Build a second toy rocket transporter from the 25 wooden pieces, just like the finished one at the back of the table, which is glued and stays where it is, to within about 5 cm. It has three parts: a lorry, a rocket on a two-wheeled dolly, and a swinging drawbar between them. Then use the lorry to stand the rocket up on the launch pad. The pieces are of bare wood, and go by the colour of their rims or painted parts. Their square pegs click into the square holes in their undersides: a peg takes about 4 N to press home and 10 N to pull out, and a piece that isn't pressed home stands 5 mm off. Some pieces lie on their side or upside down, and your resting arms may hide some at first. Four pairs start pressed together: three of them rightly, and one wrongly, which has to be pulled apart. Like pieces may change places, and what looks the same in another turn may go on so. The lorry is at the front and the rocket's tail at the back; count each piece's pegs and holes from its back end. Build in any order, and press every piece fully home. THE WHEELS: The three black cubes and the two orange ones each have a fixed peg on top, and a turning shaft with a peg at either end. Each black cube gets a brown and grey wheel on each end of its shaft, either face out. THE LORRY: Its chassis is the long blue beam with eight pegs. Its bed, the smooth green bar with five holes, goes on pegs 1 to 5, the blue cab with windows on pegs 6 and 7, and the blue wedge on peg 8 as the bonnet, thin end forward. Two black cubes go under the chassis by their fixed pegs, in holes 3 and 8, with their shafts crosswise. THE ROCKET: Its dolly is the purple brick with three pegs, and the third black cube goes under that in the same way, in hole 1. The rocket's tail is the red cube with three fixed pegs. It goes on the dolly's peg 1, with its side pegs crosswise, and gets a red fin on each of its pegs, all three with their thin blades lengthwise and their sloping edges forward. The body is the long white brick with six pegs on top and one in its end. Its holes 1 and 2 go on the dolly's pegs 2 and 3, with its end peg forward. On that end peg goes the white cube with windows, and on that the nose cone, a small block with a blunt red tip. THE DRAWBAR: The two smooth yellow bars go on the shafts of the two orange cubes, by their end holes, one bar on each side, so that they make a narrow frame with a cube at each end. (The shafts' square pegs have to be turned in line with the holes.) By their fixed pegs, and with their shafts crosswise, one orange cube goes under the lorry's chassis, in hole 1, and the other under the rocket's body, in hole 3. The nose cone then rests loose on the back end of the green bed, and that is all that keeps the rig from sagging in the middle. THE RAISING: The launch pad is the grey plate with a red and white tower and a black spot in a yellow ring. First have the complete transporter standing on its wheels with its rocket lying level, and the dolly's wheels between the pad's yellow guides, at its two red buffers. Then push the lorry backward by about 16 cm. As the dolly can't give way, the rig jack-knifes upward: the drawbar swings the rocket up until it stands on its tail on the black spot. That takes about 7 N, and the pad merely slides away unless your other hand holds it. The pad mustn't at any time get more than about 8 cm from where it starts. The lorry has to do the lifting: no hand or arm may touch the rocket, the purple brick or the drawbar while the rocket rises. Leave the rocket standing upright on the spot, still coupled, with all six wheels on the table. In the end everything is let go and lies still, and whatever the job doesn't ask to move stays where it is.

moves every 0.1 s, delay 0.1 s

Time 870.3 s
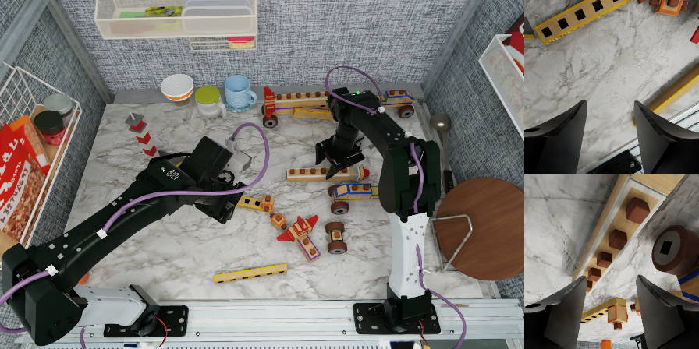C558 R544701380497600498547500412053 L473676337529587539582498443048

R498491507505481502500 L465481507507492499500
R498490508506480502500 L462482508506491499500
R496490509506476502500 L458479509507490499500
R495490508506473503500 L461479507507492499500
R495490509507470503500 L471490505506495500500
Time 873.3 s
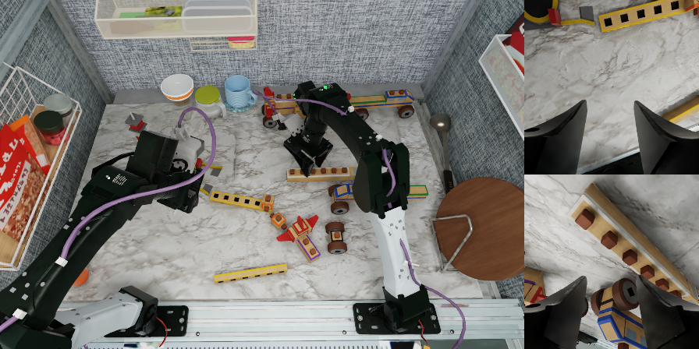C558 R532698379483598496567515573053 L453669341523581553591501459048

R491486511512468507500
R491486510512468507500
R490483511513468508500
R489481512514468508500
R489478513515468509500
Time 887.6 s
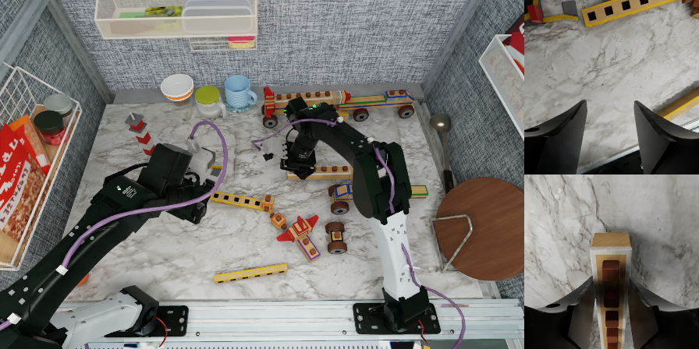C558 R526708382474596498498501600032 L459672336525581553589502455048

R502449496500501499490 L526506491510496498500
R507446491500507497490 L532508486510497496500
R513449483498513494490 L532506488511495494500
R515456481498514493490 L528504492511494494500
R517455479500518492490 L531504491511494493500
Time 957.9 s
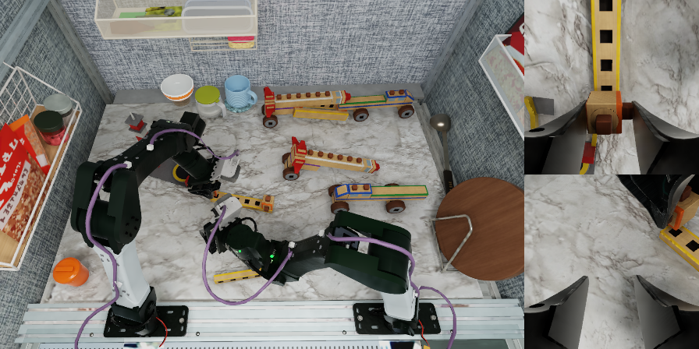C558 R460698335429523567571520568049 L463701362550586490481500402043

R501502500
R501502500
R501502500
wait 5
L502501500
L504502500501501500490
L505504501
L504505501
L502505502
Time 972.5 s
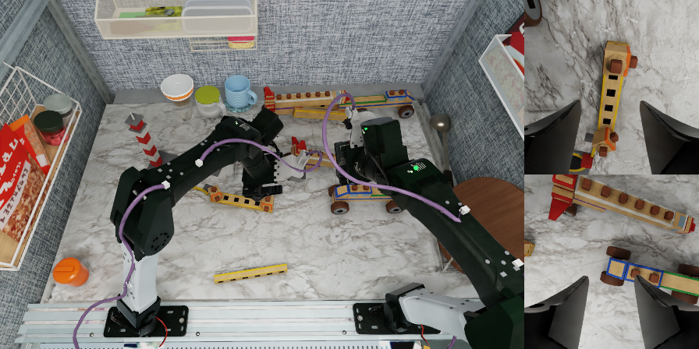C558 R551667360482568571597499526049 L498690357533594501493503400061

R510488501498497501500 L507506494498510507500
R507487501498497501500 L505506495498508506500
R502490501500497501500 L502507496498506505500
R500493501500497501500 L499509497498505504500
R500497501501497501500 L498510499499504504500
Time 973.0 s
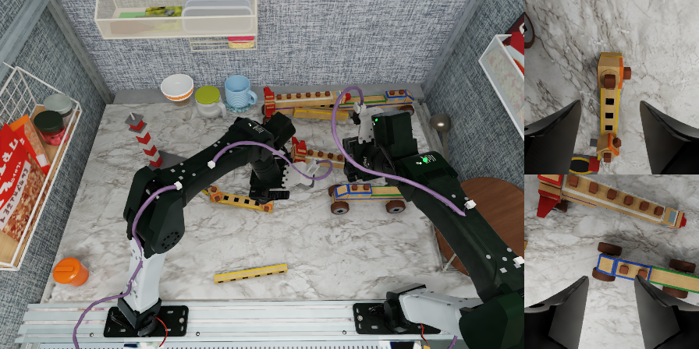C558 R555667360483571568597500525049 L501692355529596498485502401061

R500499501501497501500 L498513499499503504500
R500501501 L498514499499503504500
R499501501500497501500 L499514498498503503500
R498500501501497501500 L498514498498503503500
R498497501501497502500 L498513498498503503500
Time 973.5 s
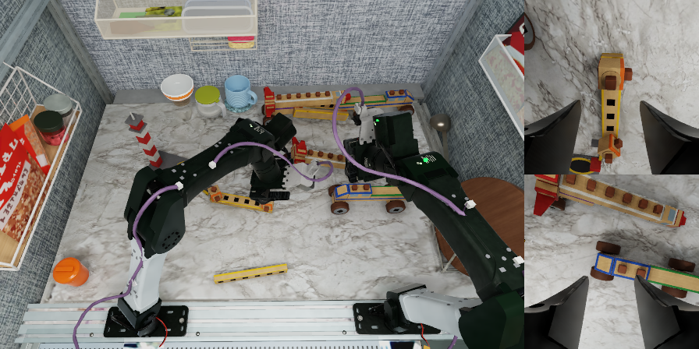C558 R556667360483571568597499525049 L502692355529596498484503401061

R497497501501497502500 L498512498498503503500
R497497501501498502500 L498511498498503503500
R497497501 L497511498498503503500
R497497501 L497511498498503503500
R497497501501498501500 L497511497498503503500
R497497501 L497511497498503503500
R498497501 L497511497498503503500
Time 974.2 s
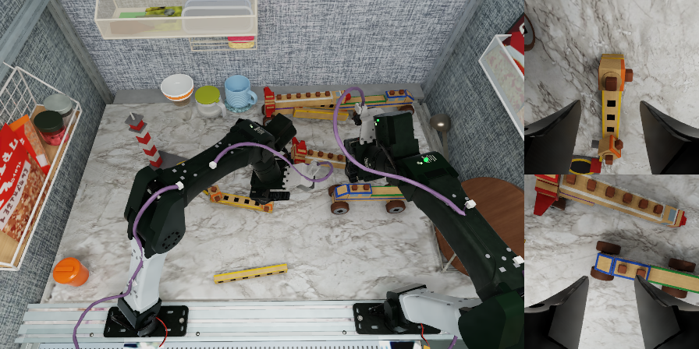C558 R556667360482571568597500525049 L502693355529596498484503401061

R497497501 L498510498498503503500
R498497501 L498510498498503503500
R497497501 L498509498498502503500
R497497501 L498507498498502503500
R497497501 L498506498498502502500
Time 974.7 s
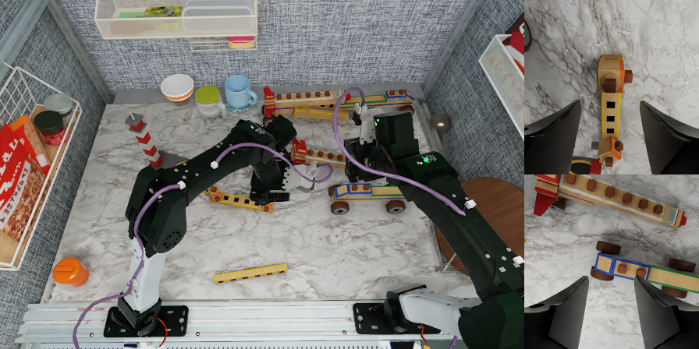C558 R556667360482571568597500525049 L501694355528596498483502401061

R498497501 L498505498499502502500
R497497501 L498505498499502502500
R498497501 L498505498498502502500
R498497501 L498505498499502502500
R498497501 L498505498499502502500
R498497502 L498505498499502502500
R498497502 L498505498498502502500
R498497501 L498505498498502502500
R498497502 L498505498498501502500
R498497502 L498504498
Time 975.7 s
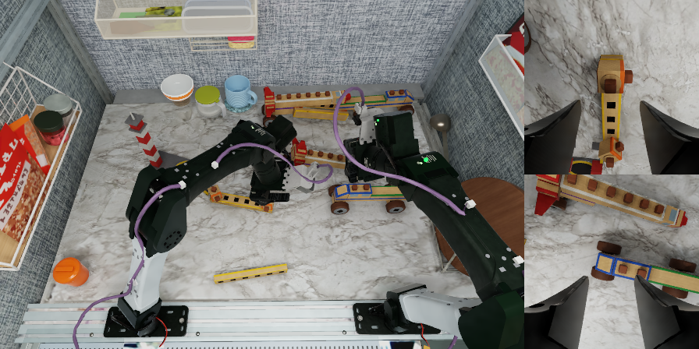C558 R556667360482571568597500526049 L501694355528596497483502402061

R498497502 L498504498
R498497501 L498503498
R498497501 L498503498
R499497502 L498503498
R499497502 L498503498
R499497502 L498503498
R499497502 L498503498
R499497502 L498502498
R499497502 L498500498
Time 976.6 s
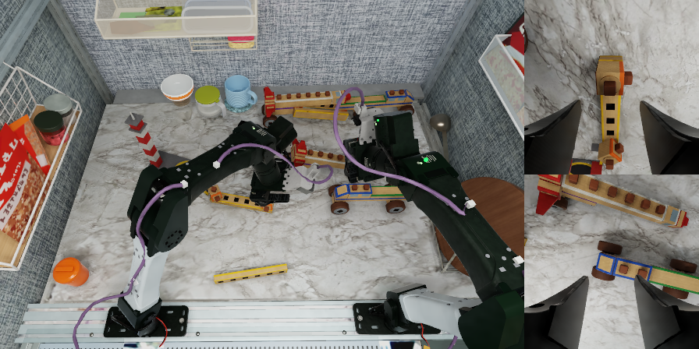C558 R555668360481571567596500527049 L501696355527596496482501402061

R500497502 L498499498
R500497502 L498499498
R500497501 L498499498
R500497501 L498499498
R500498501 L498499498
R500497501 L499499498
R500498501
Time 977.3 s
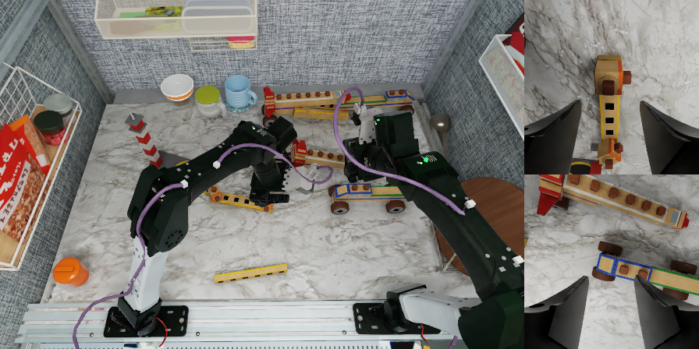C558 R555667360481571568596500527049 L501696355527596496482501402061

R500498501
R500498501
R500498501
R500498501 L502509500
R500498501 L503518500
R500498501 L503521500501501500500
R500498501 L504524500
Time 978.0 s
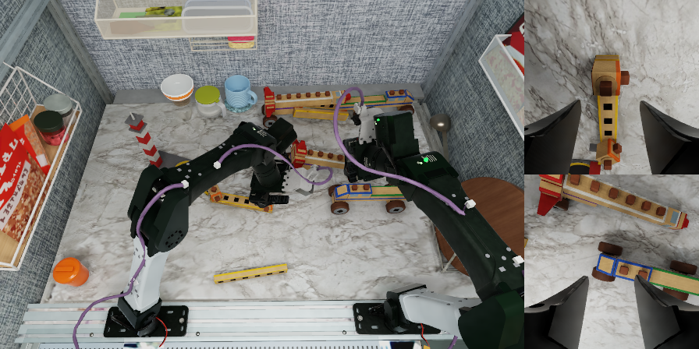C558 R555667360481571568596500527049 L501697354526596495482500402061

R500498500 L505522502
R500498500 L505520504
R500498500 L503518504
R500498500 L502514504
R500498501 L502513503
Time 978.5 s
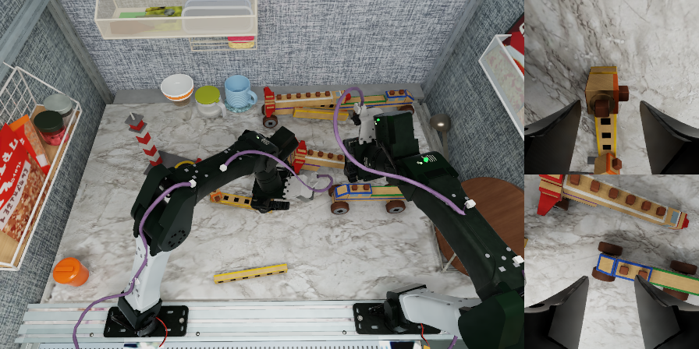C558 R555667360481571568596500527049 L502703354526597494481499402061

R500498500 L502513503
R500498500 L502514502
R500498500 L502516501
R500498501 L502513501
R500498501 L501510501
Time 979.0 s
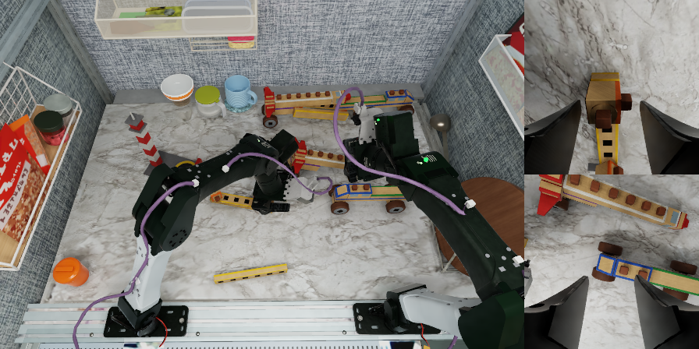C558 R555667360481571568596500527049 L502706354526596495481500402061

R500498500 L501507502
R500498500 L500506502
R500498500 L500506501
R500498500 L499506501
R500498500 L499506501
R500498500 L499506501
R500498500 L499505501
R500498501 L499505501
L499505501
L499506501
L499506501
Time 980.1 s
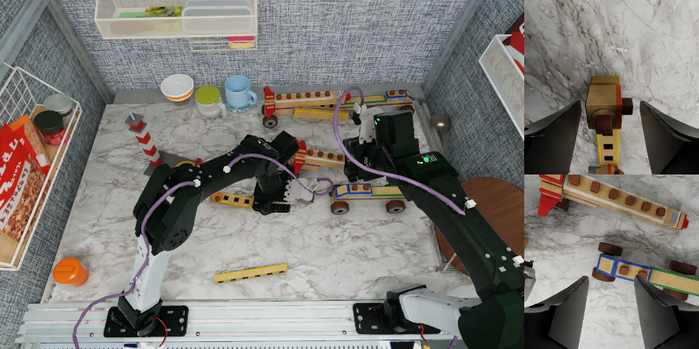C558 R555667361481571568596500527049 L502707354526596495480500402061

L499505501
L500504501
L500503501
L500503501
L500502501
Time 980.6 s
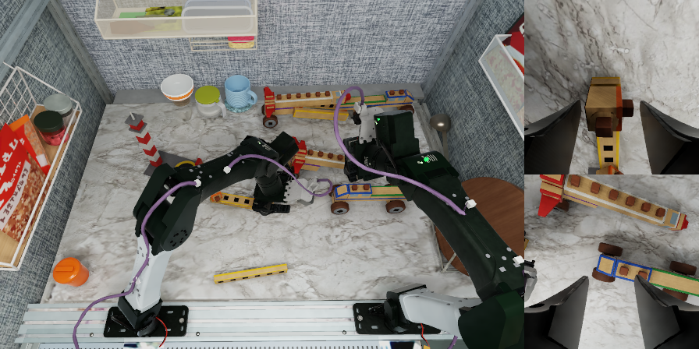C558 R555667361480571568596500527049 L502708354526596495481501402061

L500502501
L500502500
L499502500
L500502500
L500502500
L500502500
L500502500
L500502500
L500502501500499500460
L500502500500499500460
L500502500500500500460
L499502500500500500460
L500502500500500500460
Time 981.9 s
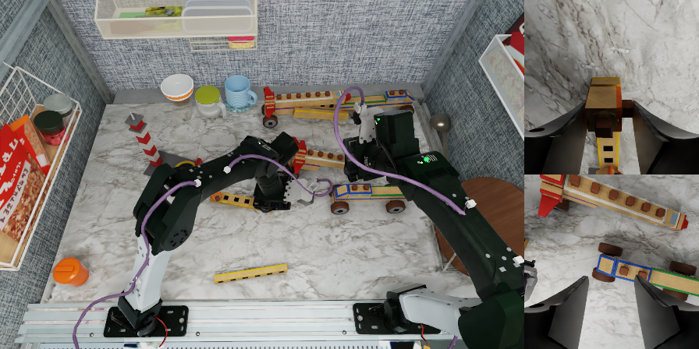C558 R555667361480571568596500527049 L502708354526596496481501402043

L499502500500499500460
L498505498499500501490
L497508497498500502490
L498508497498494502490
L498508497498488502490
L498508498498483502490
L498508498498479502490
L498508498499478501490
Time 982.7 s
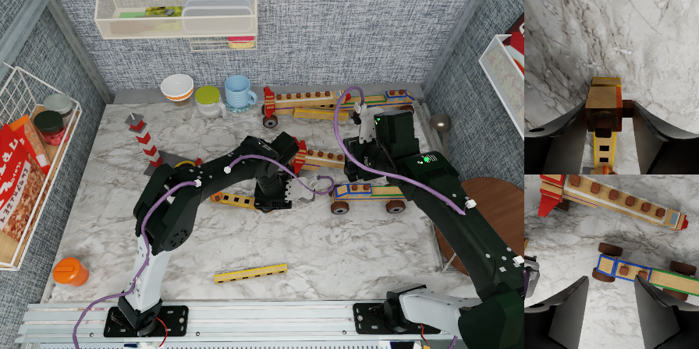C558 R555667361480571568596500527049 L503708354526597498491500400043

L498508498499477501490
L498508498499476501490
L498508498498476501490
L497508498498476502490
L497508499499476501490
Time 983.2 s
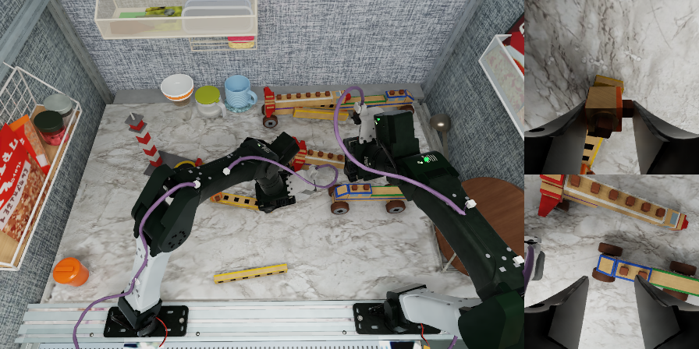C558 R555667361480571568596500527049 L503708355526596504513501401043

L497508498499476502490
L497508499499475501490
L497508499499475502490
L497508499499475501490
L497508499499476501490
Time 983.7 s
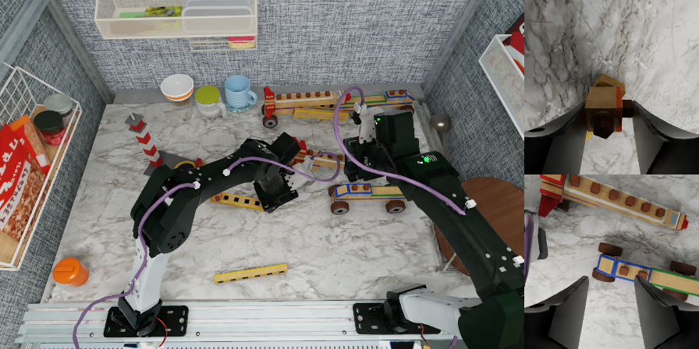C558 R555667361480571568596500527049 L503708355524596511537501407043

L496508499499476501490
L496508499499476502490
L496508499499475502490
L496508498499475501490
L496508498499475501490
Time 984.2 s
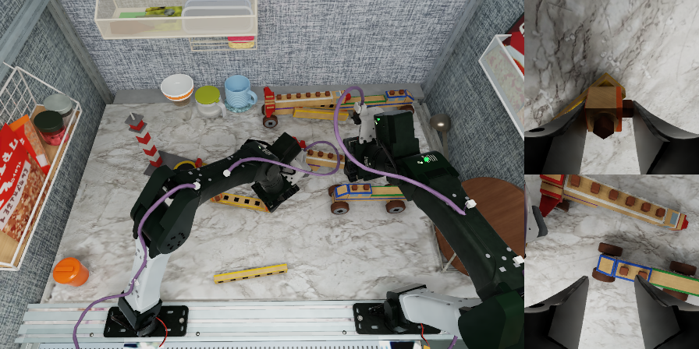C558 R555667361480571568596500527049 L503708356521596516559501419043

L496508498499475501490
L496508498498475501490
L496508498498476502490
L496508498498476502490
L495508498498475502490
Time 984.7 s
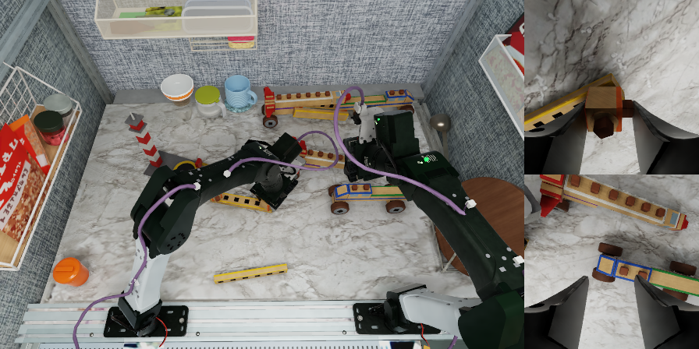C558 R555667361480571568596500527049 L503708356517596522578501437043

L495508498498475502490
L495508498498475502490
L495508498498475502490
L495508498498475503490
L495508498498475503490
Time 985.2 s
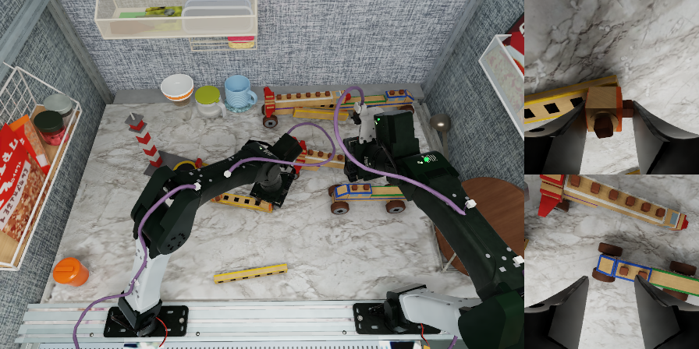C558 R555667361480571568596500527049 L502708357512596526591500459043

L495508497497481503490
L495508497497487503490
L497505498498492502490
L498502498498495502490
L498502498498496502490
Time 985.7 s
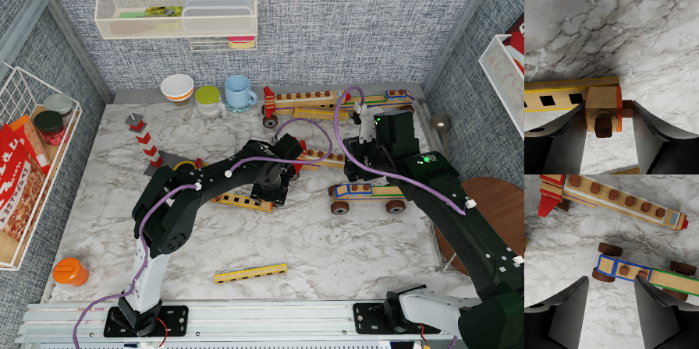C558 R555667361480571568596500527049 L502708357508596527596500474043

L498503498498497502490
L498503498499497502490
L498503498499497502490
L498503498499497502490
L498503498498497502490
L498503498498497502490
L498503498498498502490
L498503498499498502490
L498503498499498502490
L498503498498498502490
L498503498499498502490
L498503498499498502490
L498503498499498502519
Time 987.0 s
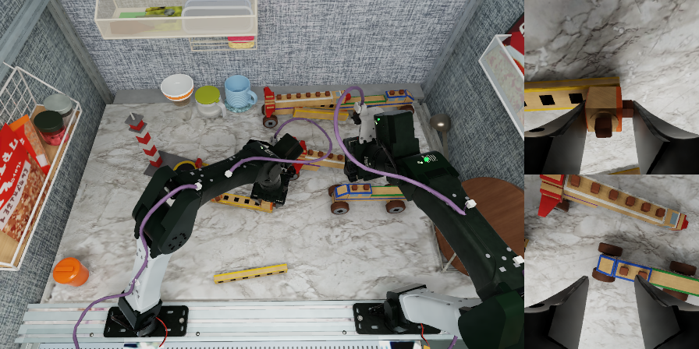C558 R555667361480571568596500527049 L502708357507596527597500475043

L498503498498498502519
L498503498498498502518
hold
L500497501
L500497501
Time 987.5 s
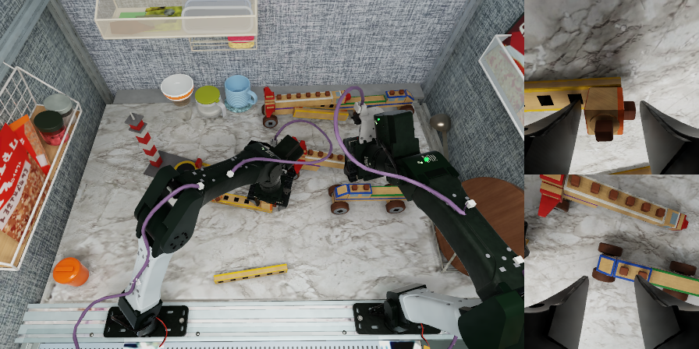C558 R555667361480571568596500527049 L502709357506596526597501475061

L500497501
R493506491501492502488 L500485500501499500500
R485511483501485504488 L500472499501499499500
R478517473502478506491 L501462499
R473521467502473507500 L502455500503500498500
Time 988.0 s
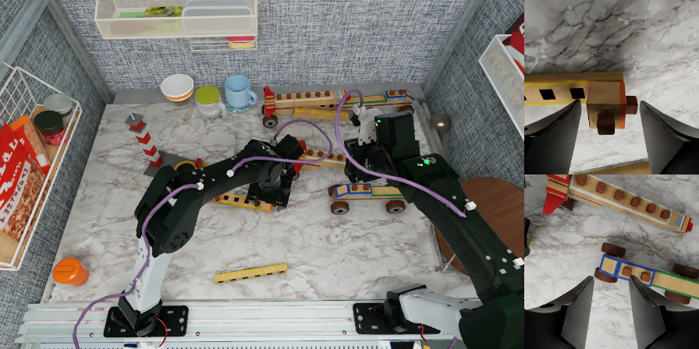C558 R554668359476570567595502532038 L501708356504597524597502476061

R470520466503471508500 L501453500503500497500
R467519467504469508500 L500454499503500497500
R466520466504469508500 L499466499503500497500
R466520465504468509500 L500476500504500497500
R465519464505468509500 L500481501504500496500
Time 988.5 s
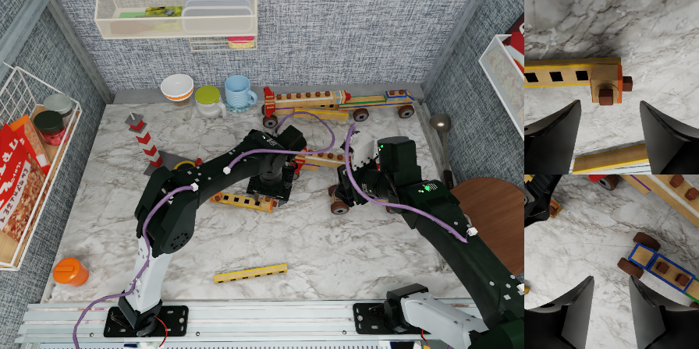C558 R546675348452566558581508558038 L501700355503597523597503476061

R464519463506467510500 L501482502504500496500
R464518462506467510500 L501482502504500496500
R465518461507467511500 L501482502504500496500
R466517461507467511500 L501482502504500496500
R466518460507468512500 L501482502504500496500
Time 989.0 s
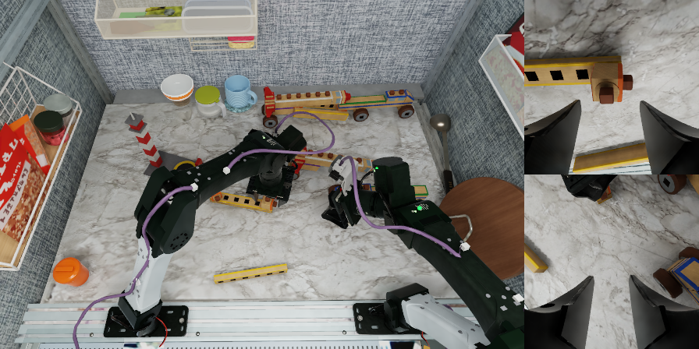C558 R536683338429557542558512581038 L501700355503597523597503475061

R467517460507468512500 L501483501504500496500
R467517460508468513500 L501488501503500497500
R468516460508469513500 L500496501
R469516460508469514500 L500503501
R471516461507470513500 L500506501
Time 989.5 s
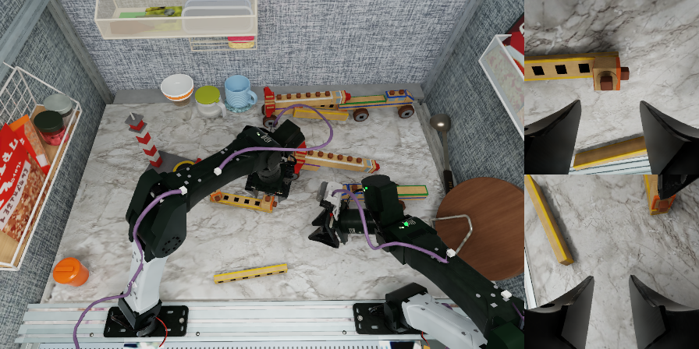C558 R526689326413545520527510596038 L502694355507596527597500476061

R474515462507472513500 L500506501
R476513464506474513500 L500506501
R479511466506476512500 L500506501
R485507473505482510500 L500506501
R488506475504484509500 L501505501
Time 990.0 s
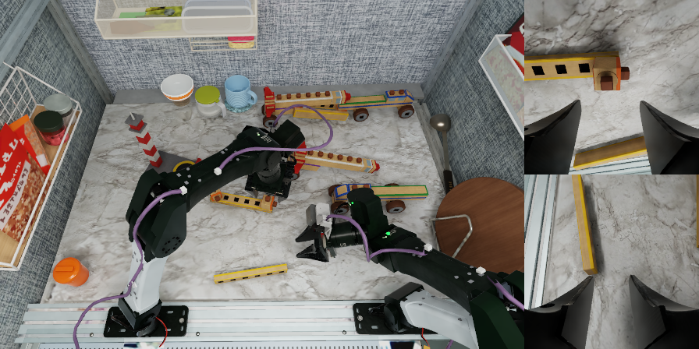C558 R517695317406534498500505600038 L501694355507596527597500476061

R490506475503486508500 L501504501
R493508476501487506500 L501504502
R494510477500489504500 L501504502
R495509480500491503500 L501504502
R496510480499492502500 L501504501
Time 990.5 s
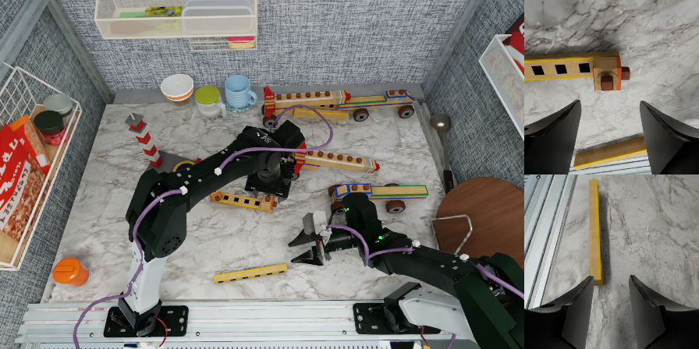C558 R514696315404527491490499600038 L501694355507596526597500476061

R498512480498493502500 L501504501
R498513482497494501500 L501504501
R499512482496495501500 L501504501
R499511482496495500500 L500504501
R500511483496496500500 L500504501
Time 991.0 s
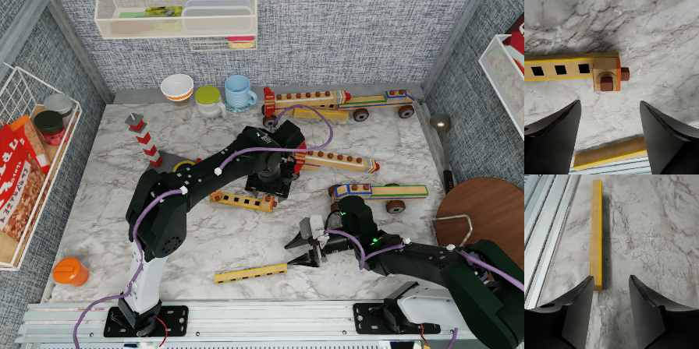C558 R512698314404526488487496599038 L502695355507596527597500476061

R500511483495496499500 L500504500
R502511483495496499500 L500503500
R503510484495497499500 L500503500
R504509484495497499500 L500503500
R504510484495497498500 L500503500
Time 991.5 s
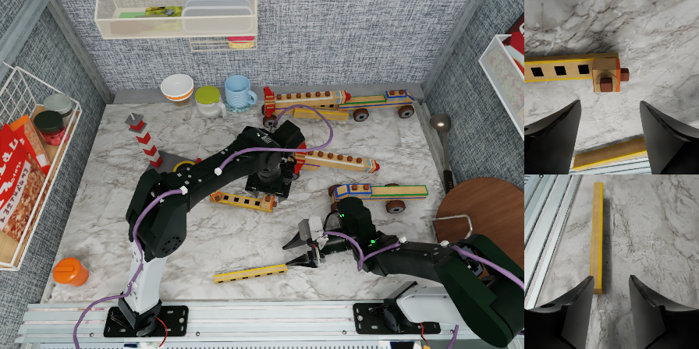C558 R511698313404524488486495599038 L502695355507596527597500476061

R504510484494497498500 L500503500
R504510484494497498500 L500503500
R504510484494497498500 L500503500
R504510484494497498500 L500503500
R504510484494497498500 L500503500
R504510484495497498500 L500503500
R504510483495497498500 L500502500
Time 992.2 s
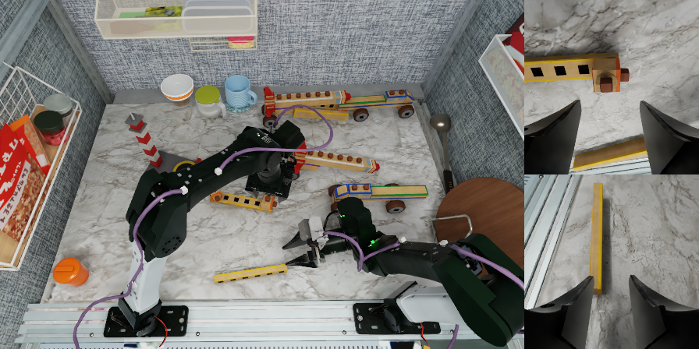C558 R511698313404524488486495599038 L502695355507596527597500476061

R504510483495497498500
R505510483494497498500
R505510484494497497500
R504510484494497498500
R501516483494497497500
R497522482494497497500
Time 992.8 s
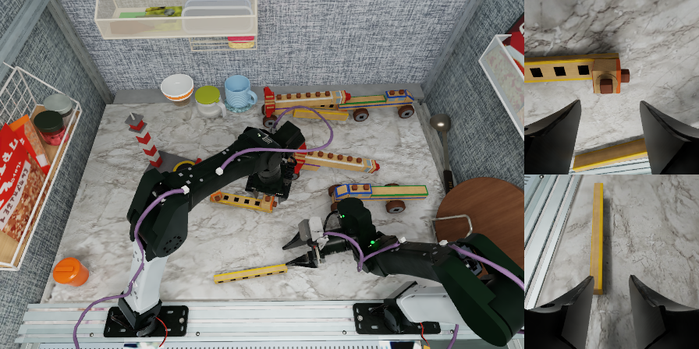C558 R511698313404524488486495599038 L502696355506596526597500476061

R497523482494497497500
R497522484495498498500
R497516488
R497514489
R499516488497500498500
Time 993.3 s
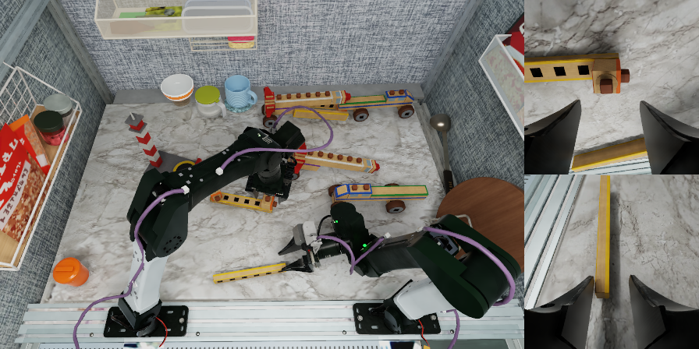C558 R508704311404524484483498599038 L502696355506596526597500476061

R500514488
R499512489
R500513488
R501511488497499499500
R503508488
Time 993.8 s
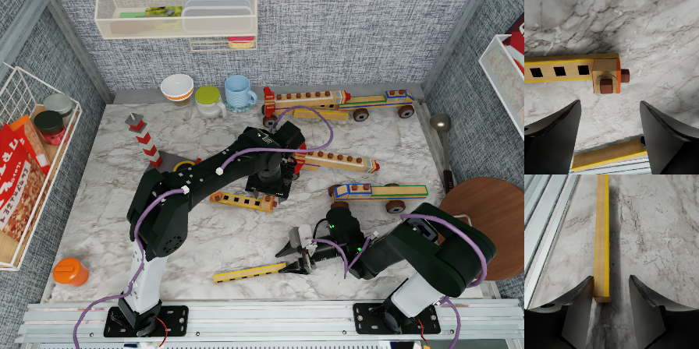C558 R506708311404525485484498599038 L502696355506596526597500476061

R504506488498499499500
R504506487497499498500
R505507487497499498500
R505507487496499497500
R505507487496498497500
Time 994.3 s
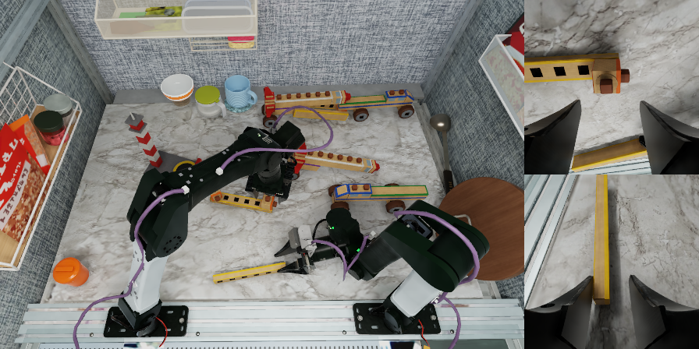C558 R506707312404524486485496599038 L502696355506596526597500476061

R505508487496498497500
R505508486496498497500
R505508487496498497500
R505508486496498497500
R505508487496498497500
R505508487496498497500
R505508487496498497500
R505508487496498497500
R505508487496498497500
R505507487496499497500
R505506490496499497500
R503504494497500498500
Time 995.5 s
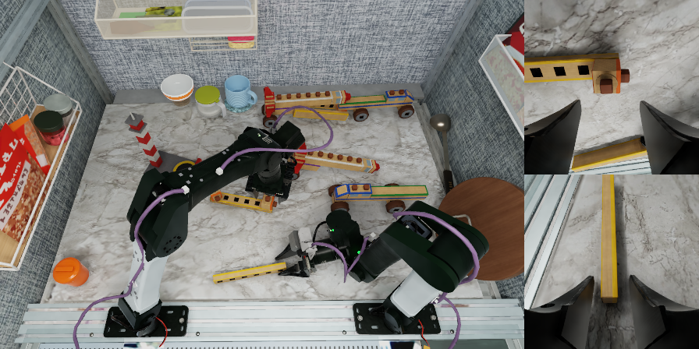C558 R506709309404525484483498599038 L502696355506596526597500476061

R502501498
hold
hold
hold
hold
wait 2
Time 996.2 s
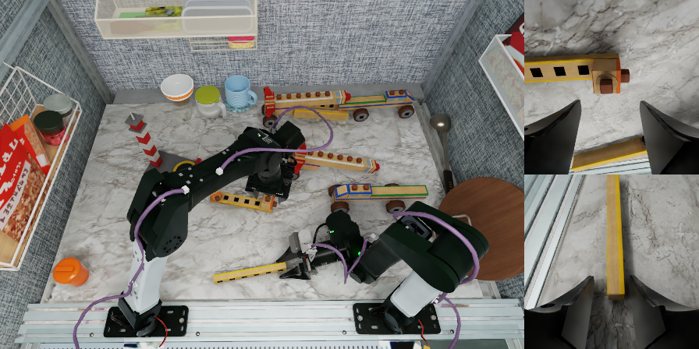C558 R507709308405526484483501599038 L502696355506596526597500476061

hold
hold
hold
hold
R500500500501500500462
